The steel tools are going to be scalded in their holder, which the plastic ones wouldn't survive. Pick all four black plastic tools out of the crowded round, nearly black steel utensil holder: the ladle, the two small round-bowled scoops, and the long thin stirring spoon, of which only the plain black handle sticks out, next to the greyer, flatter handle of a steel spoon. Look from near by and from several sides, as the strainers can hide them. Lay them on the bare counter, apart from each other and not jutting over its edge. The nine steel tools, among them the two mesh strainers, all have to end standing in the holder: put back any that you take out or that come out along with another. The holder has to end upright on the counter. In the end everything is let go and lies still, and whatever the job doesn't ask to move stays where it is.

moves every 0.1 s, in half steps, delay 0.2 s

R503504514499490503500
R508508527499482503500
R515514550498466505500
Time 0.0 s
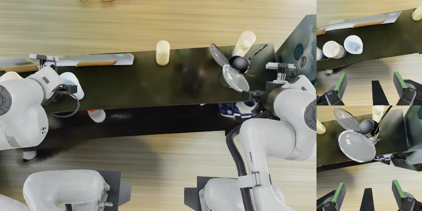C571 R589700333504586551600499495090e567659184 L409704341503587549600501493091e417661190

R518514570498454507500
R523516594497442510500
R527518612495434510500
R530520625493428511500
R536522634493426511500
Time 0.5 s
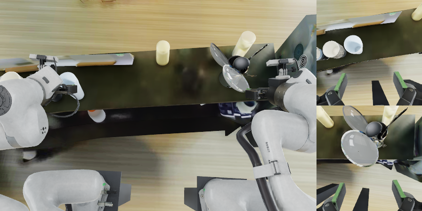C571 R592704341487586549598502521090e578652193 L409704341503587549600501493091e417661190

R538524635493424509500
R541524632492424507500
R541520626492424507500
R540516624494426507500
R539510616495432504500
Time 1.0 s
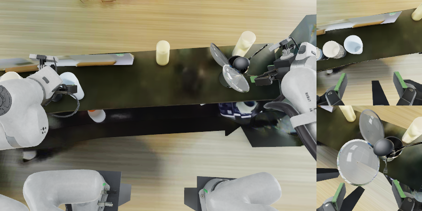C571 R598711362457585532574513566090e592640226 L409704341503587549600501493091e417661190

R540512594494446500500
R532496584499456492500
R527498577501460487500
R520508576501460485500
R504544562496468484500
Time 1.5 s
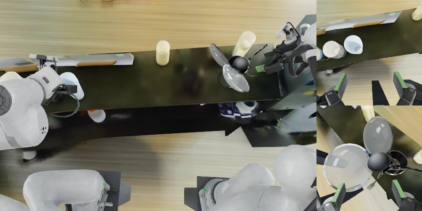C571 R602712375442580518552518583090e584637258 L409704341503587549600501493091e417661190

R492574548493476488500
R488572530495484493500
R483550517499490498500
R492518512
R499498509505498502500
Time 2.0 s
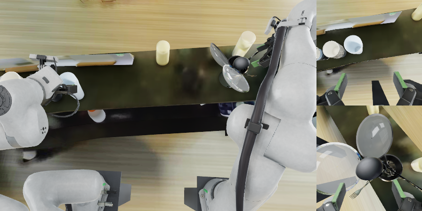C571 R599724382447585507541518589090e567642281 L409704341503587549600501493091e417661190

R503490507506500504500
R503488507506500504500
R501488508506500504500
R501488508506498504500
R499488509506498504500
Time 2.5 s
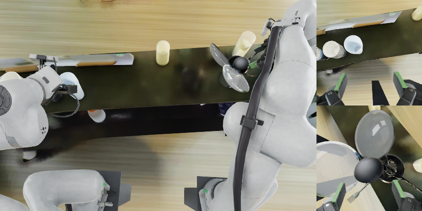C571 R599725382447585506541519589090e565643283 L409704341503587549600501493091e417661190

R499488509506498504500
R499488509506500504500
R499488509506500504500
R499488509506500504500
R499488509506500504500
R499488509506500504500
R500490506506498504500
R501490504
R499492503
R498494501
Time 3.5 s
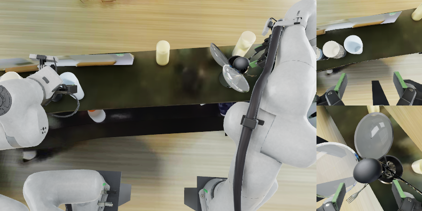C571 R599724383446584508540517590090e566643283 L409704341503587549600501493091e417661190

R496494500
R496494500
R496494500
R496494500
R496494500
R497494499
R499496498
hold
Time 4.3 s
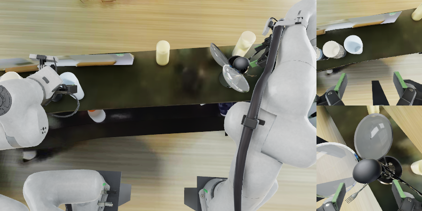C571 R599724384446584509540517590090e566643283 L409704341503587549600501493091e417661190

hold
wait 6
R490516497501502497500
R480530499502504495500
R472544500504504494500
R468552499505506492500
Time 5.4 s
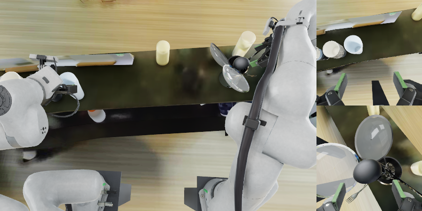C571 R598725384446583509540516590090e566642282 L409704341503587549600501493091e417661190

R471548498505506492500
R477540496504506494500
R483532496503504497500
R488528496503504497500
R487528501503504497500
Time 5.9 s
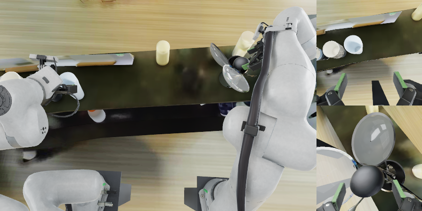C571 R593732384448585511541514590090e565642280 L409704341503587549600501493091e417661190

R484530504
R482530504
R481530507
R488522507504504499500
R492516507506504498500
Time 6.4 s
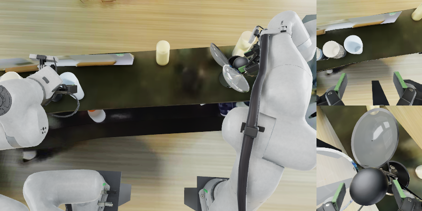C571 R591736384448585510541514590090e564641280 L409704341503587549600501493091e417661190

R497510508506504498500
R499508509506504498500
R498506507506504498500
R498506507506504498500
R497506508506504498500
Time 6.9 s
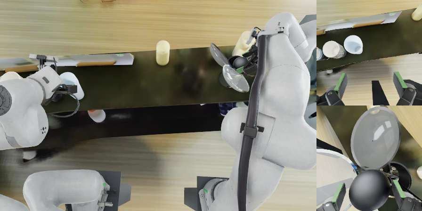C571 R590738384449585510541514590090e564641280 L409704341503587549600501493091e417661190

R497506508504504499500
R496506506
R498506505
R498506505
R498506505
R498506505
R498506505
R498504505
R497502503
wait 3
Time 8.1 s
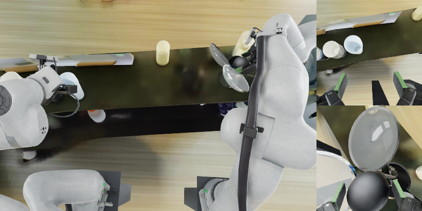C571 R589739384449585512542513590090e564641280 L409704341503587549600501493091e417661190

hold
R502498499503502501460
R502498499502500499460
R500500500500500500460
R500500500500500500460
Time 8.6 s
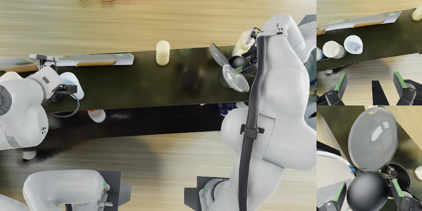C571 R590738385449585513543512589078e564641279 L409704341503587549600501493091e417661190

R500500500500500500460
R500500500500500500460
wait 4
R495482498
R491466493
R487448488
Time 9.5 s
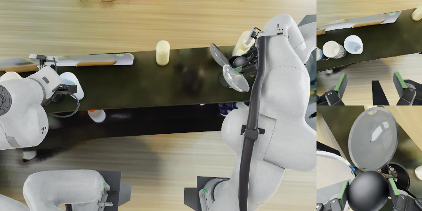C571 R590738384449585513543512589078e565640278 L409704341503587549600501493091e417661190

R485434482
R481416477
R477400472
R471382468
R468368467
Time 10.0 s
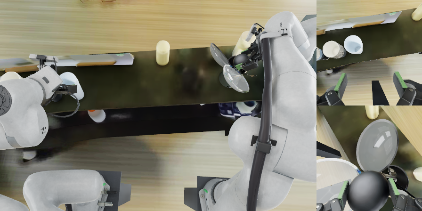C571 R587728383450586513543511590078e571638269 L409704341503587549600501493091e417661190

R466356466
R468348465
R470346466
R473348461
R481358460496500495490
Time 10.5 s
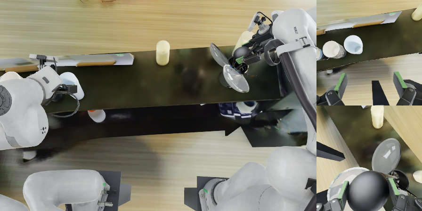C571 R579705379448584514542511590078e587635253 L409704341503587549600501493091e417661190

R483368461494500489490
R491392471490500480490
R495414481487500471490
R499440496483500460490
R501458508481498449490
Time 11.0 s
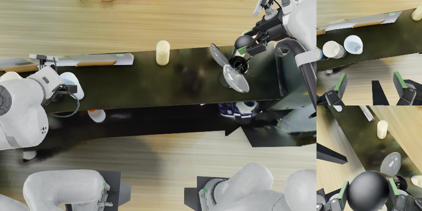C571 R573682374448584514541510591078e592636247 L409704341503587549600501493091e417661190

R500468522479498438490
R497470531475498428490
R496470534476498426490
R498470535477500427490
R501472532480500435490
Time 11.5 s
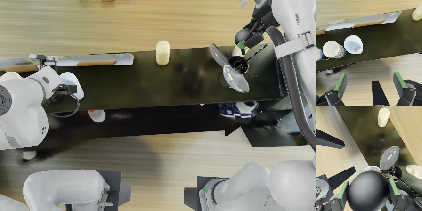C571 R570675375471596505538507592078e582635254 L409704341503587549600501493091e417661190

R506472528480502441490
R510476520483502451490
R515478516486502456490
R519484510489502466490
R524488506491502476490
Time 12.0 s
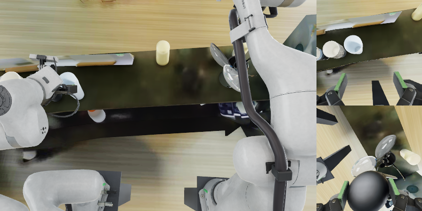C571 R566671379500600497538503593078e567636267 L409704341503587549600501493091e417661190

R524492502493502481490
R527494498492502486490
R525494497492502486490
R523496498493502488490
R521496499493502488490
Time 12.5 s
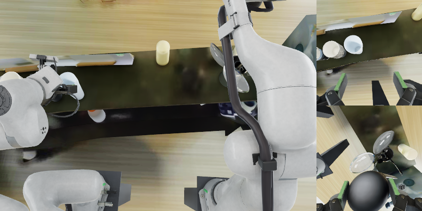C571 R566671380503600496538502593078e564637270 L409704341503587549600501493091e417661190

R521498499493502488490
R521498499493502488490
R519498499493502488490
R519498499493502488490
R519498499493502488490
R519498499493502488490
R519498499493502488490
R517498500493502488490
R510498503496500491490
R505498502498500494490
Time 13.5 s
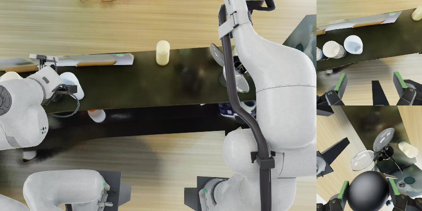C571 R568670380507600494539503592078e563638271 L409704341503587549600501493091e417661190

hold
R504498499
R503496497
R501498497
hold
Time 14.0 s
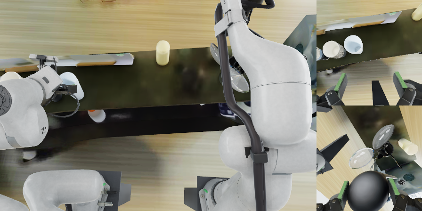C571 R569670380509599493539503592078e561638272 L409704341503587549600501493091e417661190

hold
R479500495
R457502493499500498490
R421504489
R393504487499502496490
R358506481500504494490
R336508479499506492490
R323510479499506492490
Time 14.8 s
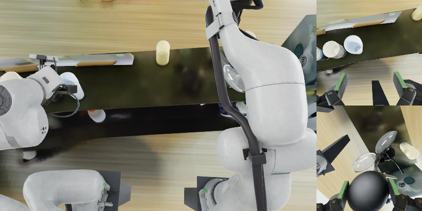C571 R556671379509599493537503593078e558639273 L409704341503587549600501493091e417661190

R319512479499508492490
R321524484499508492490
R320536489500508494490
R330564498500508494490
R341586503500508494490
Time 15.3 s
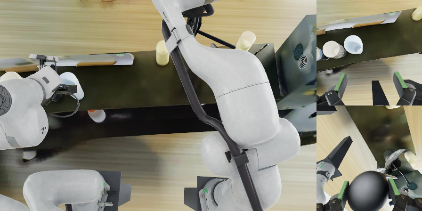C571 R523675376515599492537502593078e548643275 L409704341503587549600501493091e417661190

R368616513500508494490
R388638525500510494490
R420656537500510496490
R444670538501510497490
R465676539502508499490
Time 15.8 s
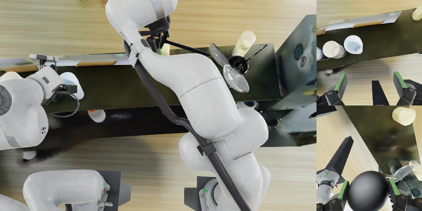C571 R500700379523597489538501593078e536651281 L409704341503587549600501493091e417661190

R479678536501508502490
R484674532501508502490
R486670531501510504490
R485656527501510504490
R481646524501510504490
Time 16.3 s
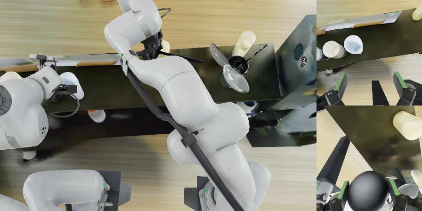C571 R498730386528595488538500593078e529658286 L409704341503587549600501493091e417661190

R480626516502508506490
R479612512504508505490
R477602507505508507490
R473598502505508507490
R463594503503508507490
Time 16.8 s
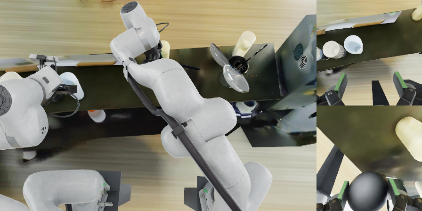C571 R499755391530594487538501592078e525666292 L409704341503587549600501493091e417661190

R453592505503508507490
R444592510505510507490
R439590519505510509490
R438592521505508509490
R439598521505508509490
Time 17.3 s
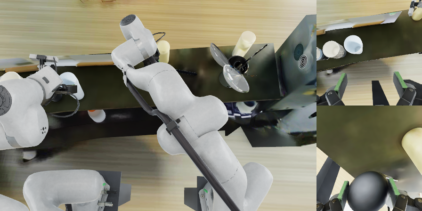C571 R494774392530594487538501592078e522675296 L409704341503587549600501493091e417661190

R448594520505508507490
R453586518503510507490
R459568516504510509490
R463552514504510509490
R470550505503508507490
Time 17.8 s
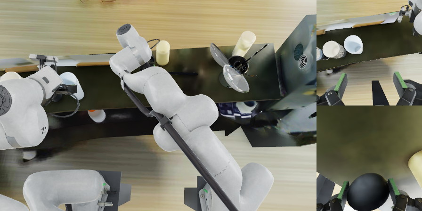C571 R489787395530595488538500592078e519684300 L409704341503587549600501493091e417661190

R500500500500500500490
hold
hold
hold
R499500496
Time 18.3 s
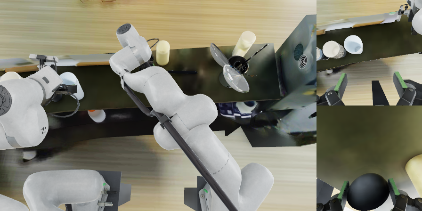C571 R489787396529595488538500593078e520686301 L409704341503587549600501493091e417661190

R499500496
R496510495
R493520494
R491530493
R490540491
R488548492
R486558490
R486558490
R488556490
R489556489499502498514
R489556489499502498513
R489556489499502498513
R491556488499502498507
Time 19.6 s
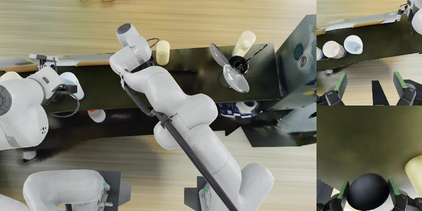C571 R488787396529595488537500593084e520687302 L409704341503587549600501493091e417661190

R493556488
R493556488
R493556488
R493556488
R493556488
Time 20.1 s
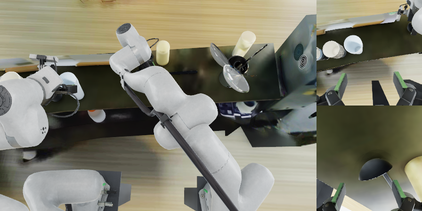C571 R488787397529595488537500593091e520687302 L409704341503587549600501493091e417661190

R493556488
R493554488
R495554487
R495554487
R495554487
R495554487
R495554487
R495554487
R495554487
R495554487
R495554487
R495554487
R495554487
R495554487
R495554487
R500500500500500500500
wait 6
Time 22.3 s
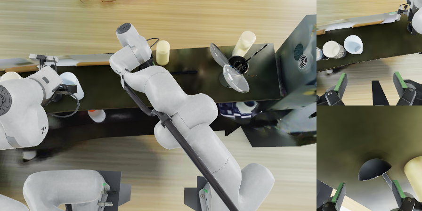C571 R488787397529595488537500593091e520687302 L409704341503587549600501493091e417661190

R499502496
R499482492
R499462487
R500424478
R502390471
R509348460501506502460
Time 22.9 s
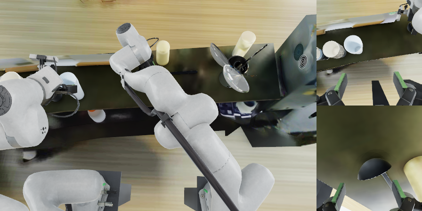C571 R488786397530595488536500593091e521685302 L409704341503587549600501493091e417661190

R515322449501512504460
R540316442502530506460
R562318438503546507460
R584330440503560507460
R597344440504568509467
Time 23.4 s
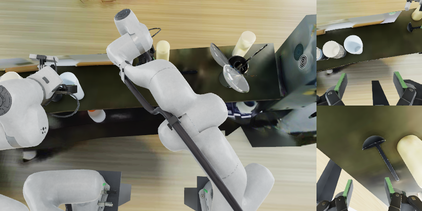C571 R492758393527595487545500589055e526671297 L409704341503587549600501493091e417661190

R598354442502572512478
R595360441504576516488
R591362440503576518500
R589362441503578518500
R591370446503576518500
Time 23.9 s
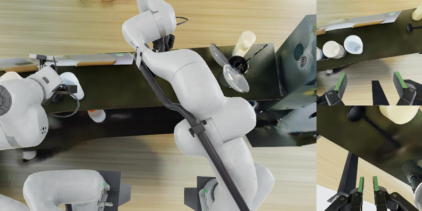C571 R511730388518597482577498564022e538654288 L409704341503587549600501493091e417661190

R595380451503576520500
R607398462503576520500
R616412469503578520500
R629432479503578520500
R639446488503576520500
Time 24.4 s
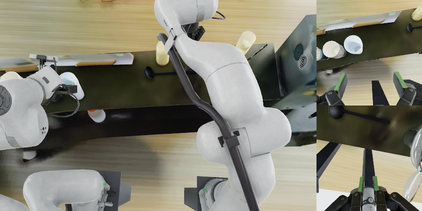C571 R536706384502598482598501520021e553644280 L409704341503587549600501493091e417661190

R647468498503572520500
R650484507503570520500
R651504520504566518500
R649518531506562517500
R649526542508560514500
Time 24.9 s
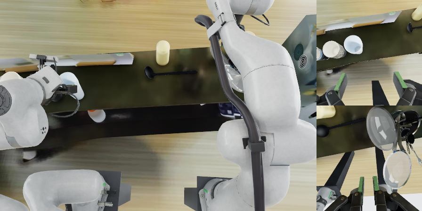C571 R565700385490598485598507482021e563641278 L409704341503587549600501493091e417661190

R649532550508560514500
R652534558507560512500
R655530565508558510500
R650526567507554508500
R644522570508552505500
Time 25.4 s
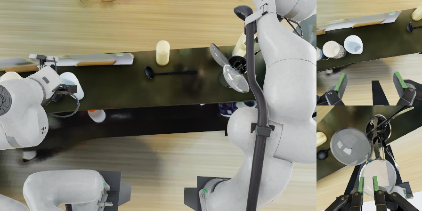C571 R596706390479597492585514450021e570644284 L409704341503587549600501493091e417661190

R624526567508546503500
R606528565506540504500
R579538562505530502500
R562544562505522502500
R542554559504516500500
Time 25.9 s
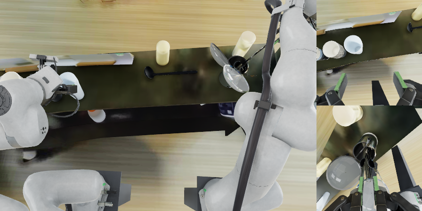C571 R622714397475597500569518430021e577652295 L409704341503587549600501493091e417661190

R529558560504512500500
R519550555506508500500
R515540550506506500500
R509518540509506501500
R506502532509506501500
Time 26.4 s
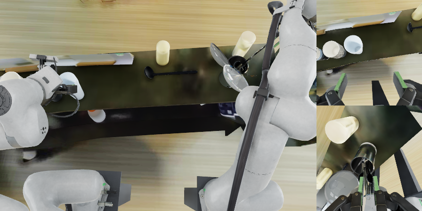C571 R626725402475597499566517427021e580658302 L409704341503587549600501493091e417661190

R504490526509506501500
R503484525509506501500
R500486523509506501500
R500488523510506503500
R500488522510506503500
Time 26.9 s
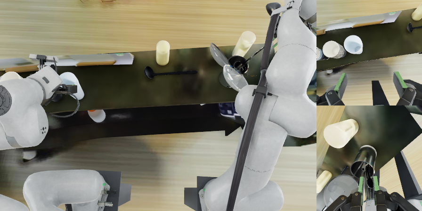C571 R627727404475597499566516427021e581660303 L409704341503587549600501493091e417661190

R500490522510506503500
R500490522509506501500
R500490522509506501500
R500490522507506502500
R499490520507506502500
R499490520507506502500
R499490520507506502500
R499490520507506502500
R499490520507506502500
R501490519507506502500
R502492512504504500500
R503496507
R501498504
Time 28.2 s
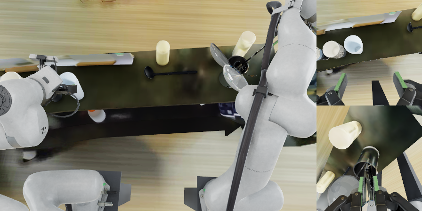C571 R627725406474597502565519426021e581660303 L409704341503587549600501493091e417661190

R501500504
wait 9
R498514501499498503500
R494530502497496508500
R493542503495494508500
R490548502493492509500
R489542498493492509500
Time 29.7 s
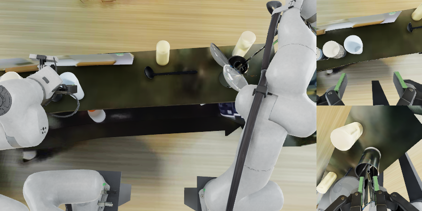C571 R627728407473596503564520426021e582661305 L409704341503587549600501493091e417661190

R485534495495492508500
R485526493497492508500
R484520491498492505500
R482520492500492504500
R481522490500492504500
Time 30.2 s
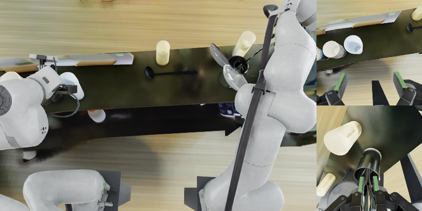C571 R626736408471596500563519425021e583665307 L409704341503587549600501493091e417661190

R481526490501492504500
R483528489501492504500
R486522490501494504500
R486514490501494502500
R486508492503494501500
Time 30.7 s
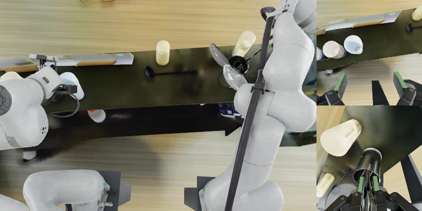C571 R625740408470595499564519425021e583666308 L409704341503587549600501493091e417661190

R486504492503494501500
R486504492503494501500
R486502490503494503500
R486502490503494503500
R486502490501494504500
